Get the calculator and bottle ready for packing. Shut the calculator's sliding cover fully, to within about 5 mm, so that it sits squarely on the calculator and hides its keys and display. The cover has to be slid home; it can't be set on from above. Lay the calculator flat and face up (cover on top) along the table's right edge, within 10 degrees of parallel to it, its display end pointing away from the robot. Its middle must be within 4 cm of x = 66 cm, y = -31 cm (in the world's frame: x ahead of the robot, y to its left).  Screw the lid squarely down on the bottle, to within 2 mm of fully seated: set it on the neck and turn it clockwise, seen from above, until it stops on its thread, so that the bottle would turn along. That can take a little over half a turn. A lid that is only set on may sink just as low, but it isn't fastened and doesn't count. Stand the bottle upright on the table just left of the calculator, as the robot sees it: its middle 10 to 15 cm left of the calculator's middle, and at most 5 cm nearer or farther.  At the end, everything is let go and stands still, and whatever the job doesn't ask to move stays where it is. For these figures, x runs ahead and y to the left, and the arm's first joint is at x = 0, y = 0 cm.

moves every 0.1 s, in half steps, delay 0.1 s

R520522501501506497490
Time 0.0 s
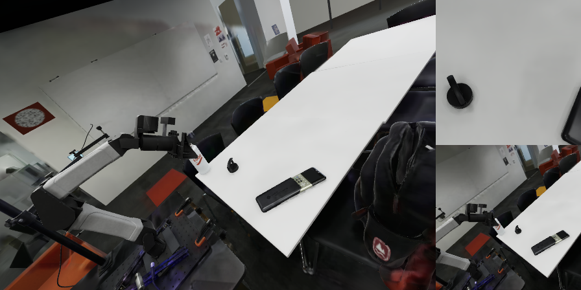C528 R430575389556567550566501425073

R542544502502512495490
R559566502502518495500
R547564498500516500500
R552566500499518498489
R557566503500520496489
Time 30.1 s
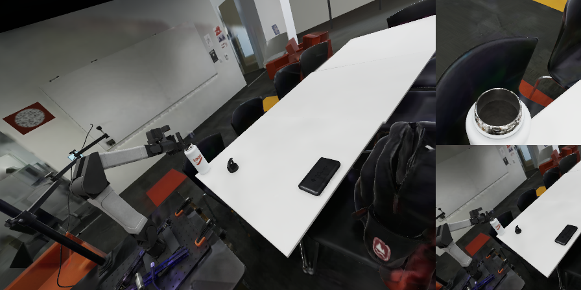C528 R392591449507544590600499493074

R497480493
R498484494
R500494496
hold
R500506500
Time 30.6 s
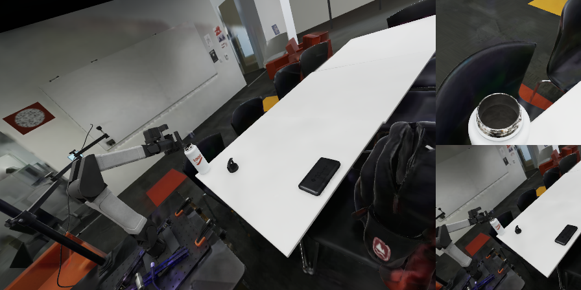C528 R392588448507542591600501492074

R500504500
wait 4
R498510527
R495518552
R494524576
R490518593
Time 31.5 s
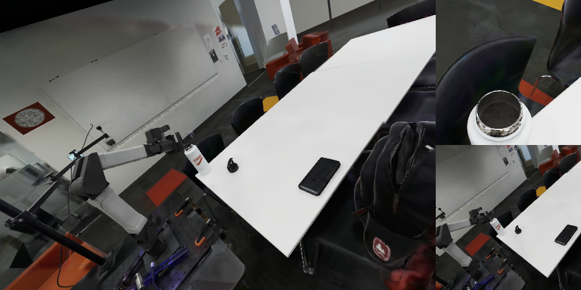C528 R392592450507545589600501491074

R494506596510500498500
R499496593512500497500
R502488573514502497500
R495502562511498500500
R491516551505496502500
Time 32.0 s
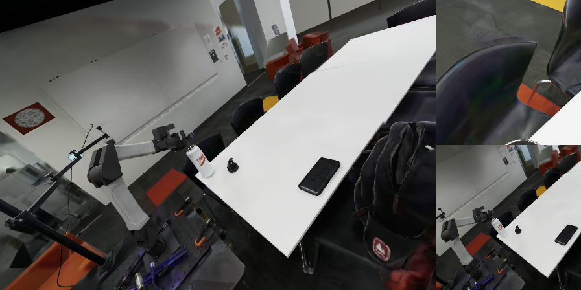C528 R392596463510544589599499490074

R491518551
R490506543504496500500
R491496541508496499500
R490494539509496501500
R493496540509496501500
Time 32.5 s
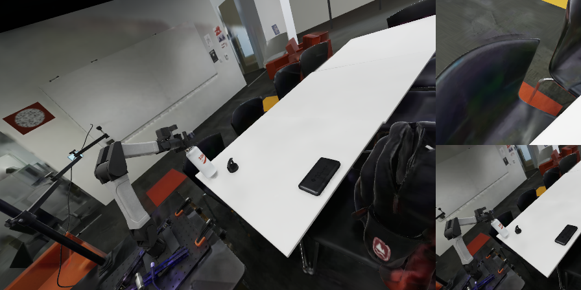C528 R392600468509546589599500490074

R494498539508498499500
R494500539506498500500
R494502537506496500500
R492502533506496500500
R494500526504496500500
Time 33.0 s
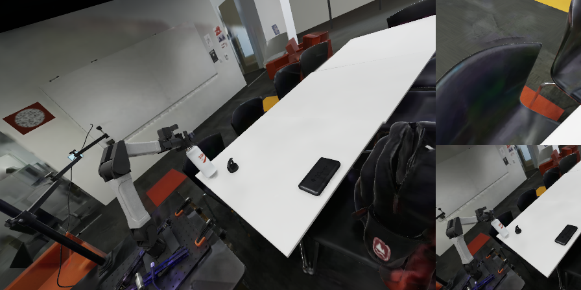C528 R392601472509544589600500490074

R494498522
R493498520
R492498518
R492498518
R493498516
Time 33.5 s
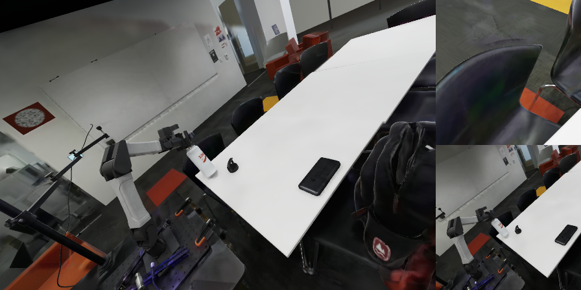C528 R392601473509544590600500490074

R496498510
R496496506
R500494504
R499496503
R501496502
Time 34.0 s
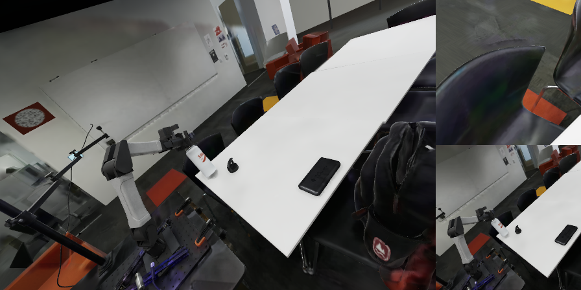C528 R392602475508543590600500491074

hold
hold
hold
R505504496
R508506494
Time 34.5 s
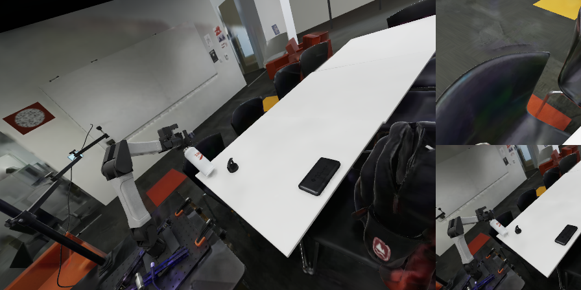C528 R390600476506541591600501493074

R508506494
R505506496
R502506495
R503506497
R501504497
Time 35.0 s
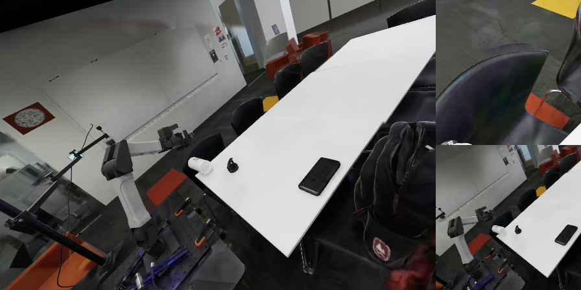C528 R391601475507542591600501492074

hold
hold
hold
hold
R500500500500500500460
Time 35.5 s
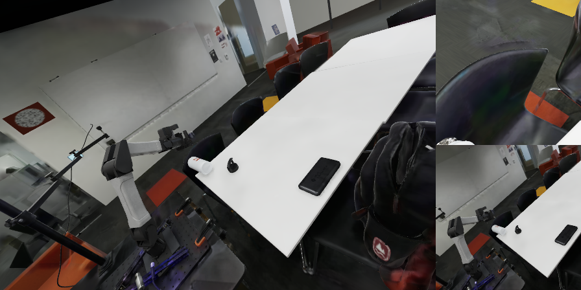C528 R391601475507543590600501492074

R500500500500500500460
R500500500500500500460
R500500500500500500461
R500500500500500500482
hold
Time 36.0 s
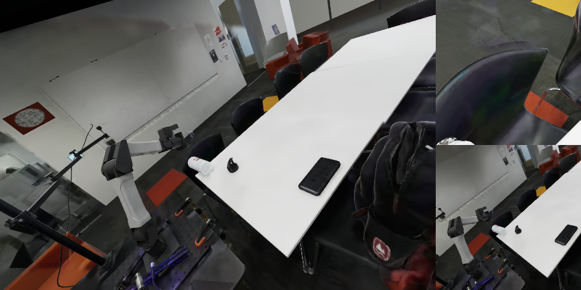C528 R391601475507543590600501492001

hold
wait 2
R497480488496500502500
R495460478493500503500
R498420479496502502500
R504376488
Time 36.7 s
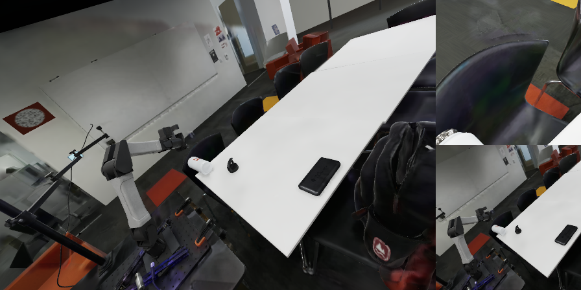C528 R390603473506547588600501492000

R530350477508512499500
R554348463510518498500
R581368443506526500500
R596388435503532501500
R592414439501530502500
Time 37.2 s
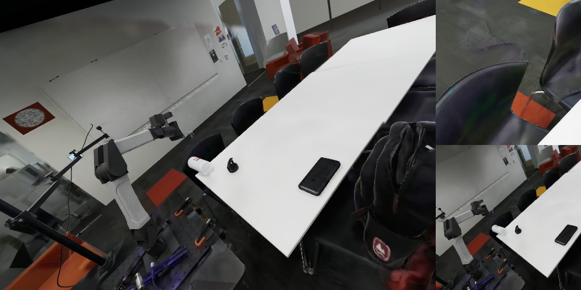C528 R399580470514544589599500484000

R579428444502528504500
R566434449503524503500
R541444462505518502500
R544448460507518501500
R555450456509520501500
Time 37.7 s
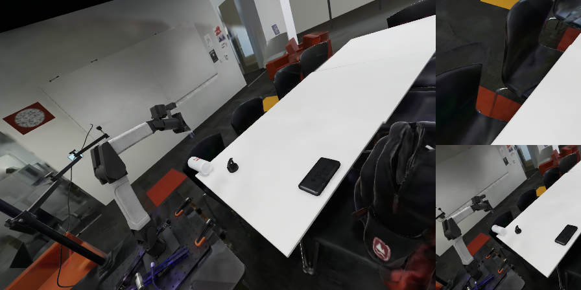C528 R415573462529546584595499468000

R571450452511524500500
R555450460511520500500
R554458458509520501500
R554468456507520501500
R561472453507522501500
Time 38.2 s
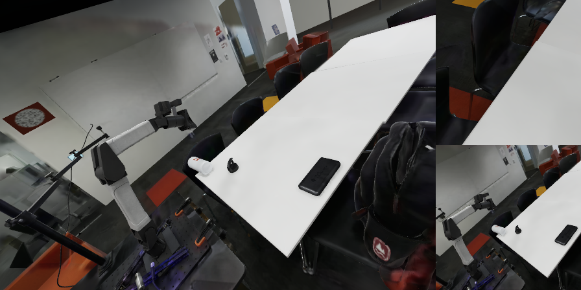C528 R428572455539546580590499456000

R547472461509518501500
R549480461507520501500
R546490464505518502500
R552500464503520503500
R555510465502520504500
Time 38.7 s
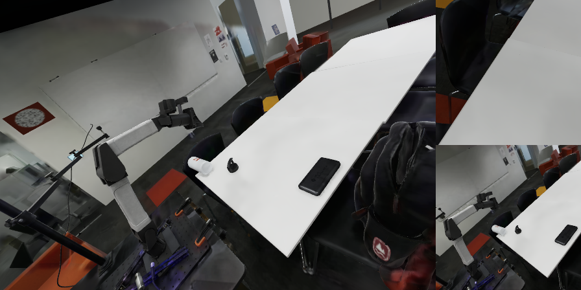C528 R439572449547546575585499447000

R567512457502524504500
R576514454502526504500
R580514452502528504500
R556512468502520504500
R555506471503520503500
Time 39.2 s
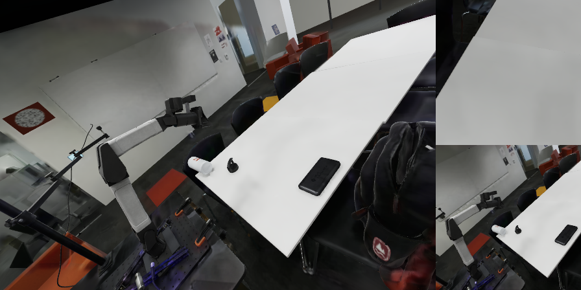C528 R453574439558548566575499434000

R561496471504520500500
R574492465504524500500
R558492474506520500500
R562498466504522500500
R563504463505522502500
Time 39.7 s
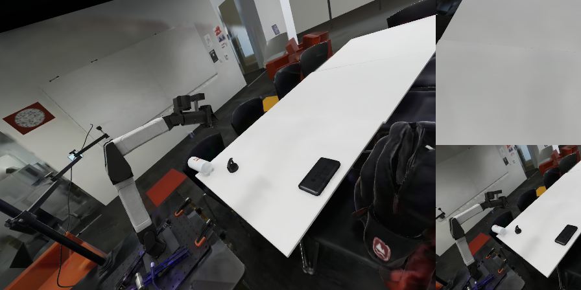C528 R465575432566548558567498425000

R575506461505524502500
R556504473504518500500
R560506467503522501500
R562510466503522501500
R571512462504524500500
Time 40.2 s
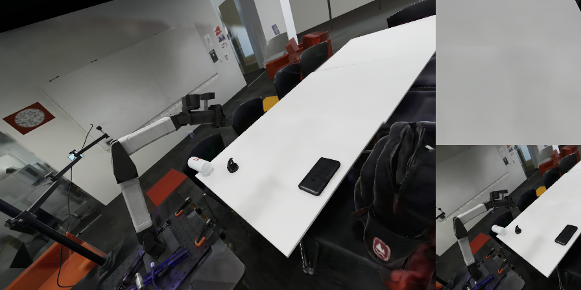C528 R478578424573549548556498417000

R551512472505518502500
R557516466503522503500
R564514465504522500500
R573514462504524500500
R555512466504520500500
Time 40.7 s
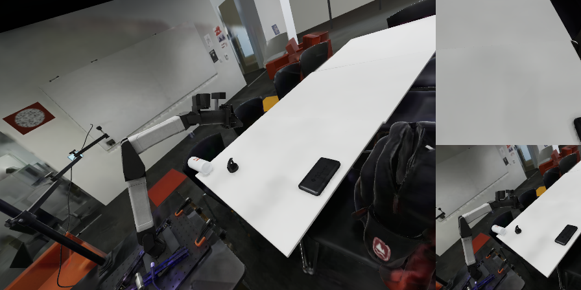C528 R489582418577550539546498411000

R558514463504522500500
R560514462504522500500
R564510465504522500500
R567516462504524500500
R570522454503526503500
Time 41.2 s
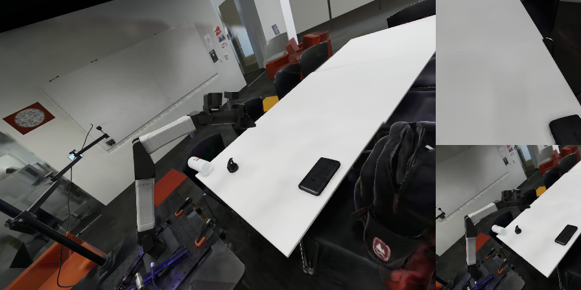C528 R502586411582549529534498406000

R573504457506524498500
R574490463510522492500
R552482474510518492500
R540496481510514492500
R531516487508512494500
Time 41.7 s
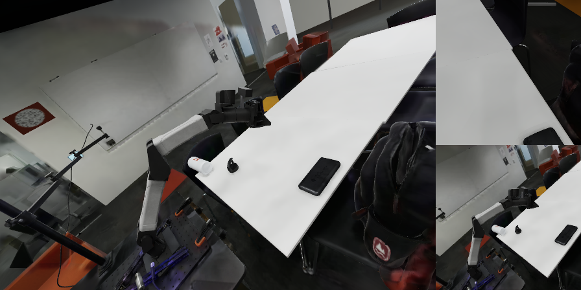C528 R515586403586546519522499403000

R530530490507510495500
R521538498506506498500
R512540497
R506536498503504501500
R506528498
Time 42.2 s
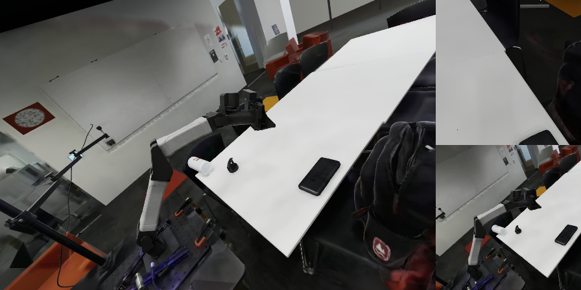C528 R518591401588546516519499402000

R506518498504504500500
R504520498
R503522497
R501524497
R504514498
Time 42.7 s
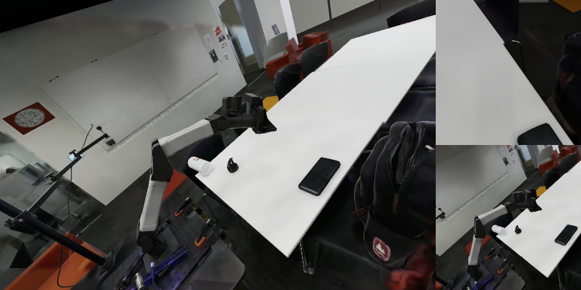C528 R518595401587547515518498402000

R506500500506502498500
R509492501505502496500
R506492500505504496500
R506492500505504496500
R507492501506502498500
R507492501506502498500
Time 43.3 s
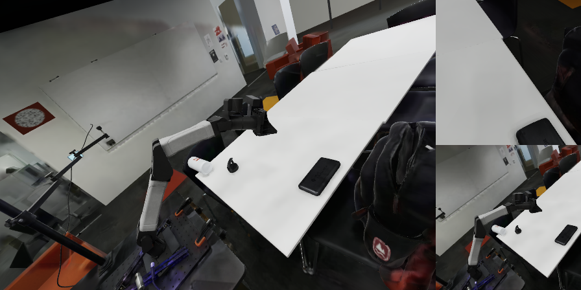C528 R517597401587548515518498402000

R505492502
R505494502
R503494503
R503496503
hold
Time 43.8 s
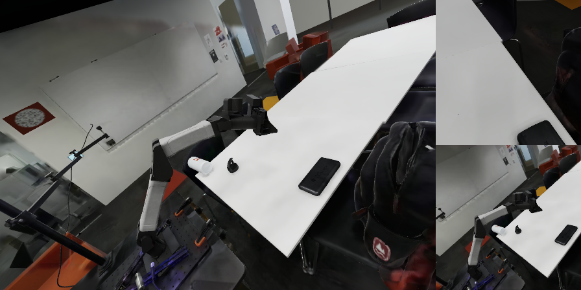C528 R518596401587547515517500401000

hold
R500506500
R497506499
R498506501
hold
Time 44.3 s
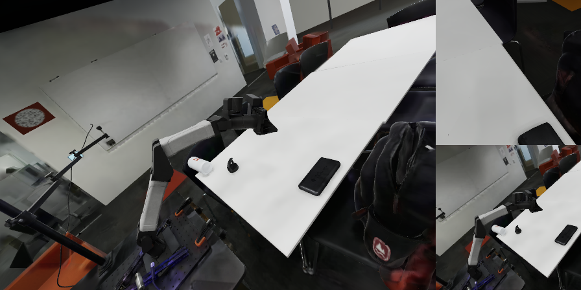C528 R518595401587546515517501401000

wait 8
R492506512496494502500
R470516547492480506500
R435530596483456511500
R390546649473430518500
R334564702463402521500
R360554659469420519500
R331558662466406518500
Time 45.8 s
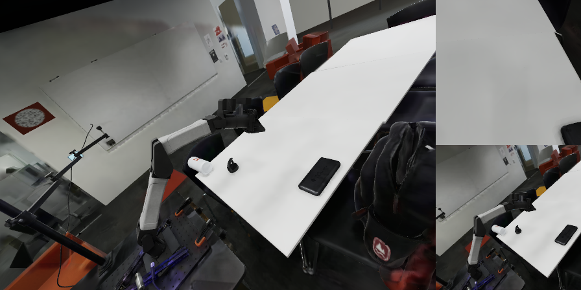C528 R504600422576554536547493412000

R297560659464392517500
R248560666461370516500
R306540616472400511500
R267534621477388512500
R241528606482378509500
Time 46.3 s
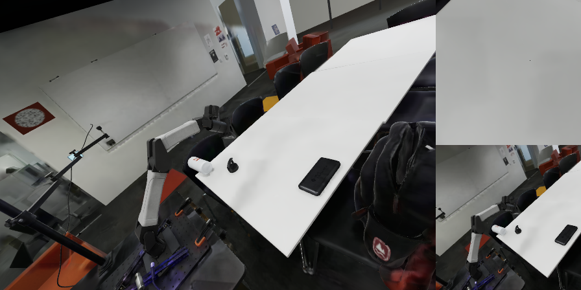C528 R464610455534569563592489462000

R211526592485368511500
R287518555490402508500
R279514541494402511500
R287506524498406512500
R297502512501410513500
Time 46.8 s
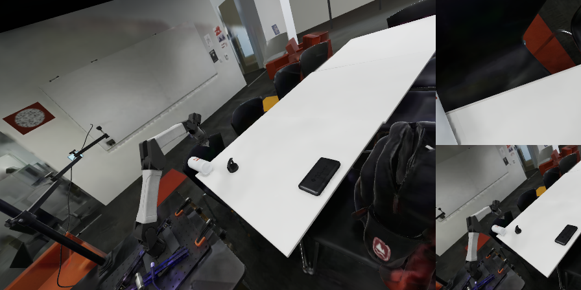C528 R418615472483574565595496531000

R321498502503422512500
R363494498504442509500
R422492495502464506500
R469492493503482503500
R500492494503494501500
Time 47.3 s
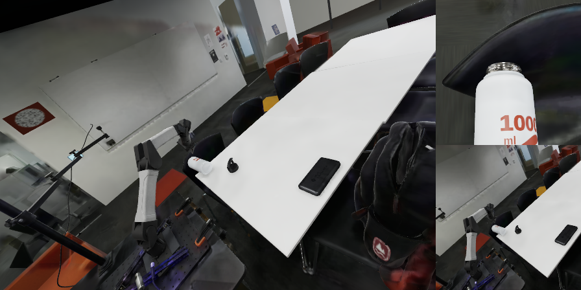C528 R389615474454571553576501565000

R506494493
R502494495
R498494494
R497492497
R497492497
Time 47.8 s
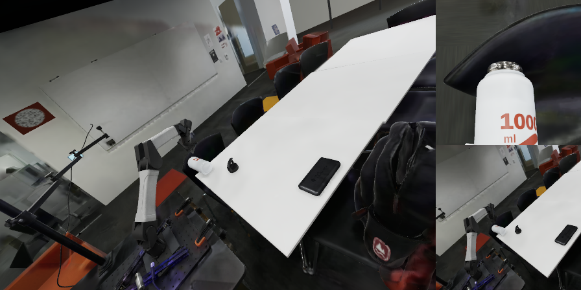C528 R390616473453571553575501566000

R497490499
R497490497
R499492498
R499490498
R500486500
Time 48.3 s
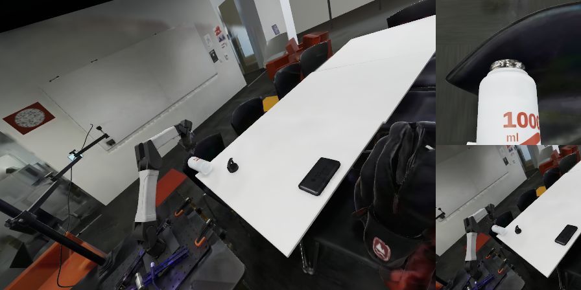C528 R390616473452571552575502566000

R501486502
R501486502
R501488502
R501490502
R501492502
R501494502
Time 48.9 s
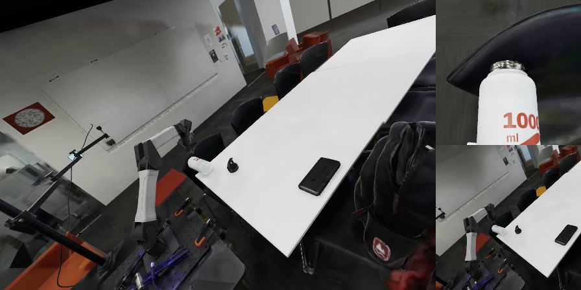C528 R390615473452571552575501566000

hold
hold
hold
R501510502499500498518
R501520502500498500518
R503528501500498500533
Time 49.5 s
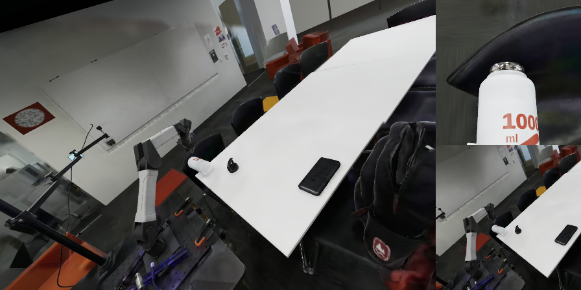C528 R390615473453570553575501566011

R503538501500498500515
R500546500498498501527
R499546503500498500515
R500544506502498499527
R500548506502498499515
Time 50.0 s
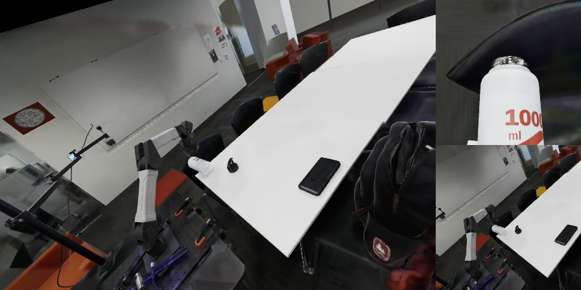C528 R389619472452571552574502567057

R502548506502498499513
R503550507
R502552506
R502554506
R502560504
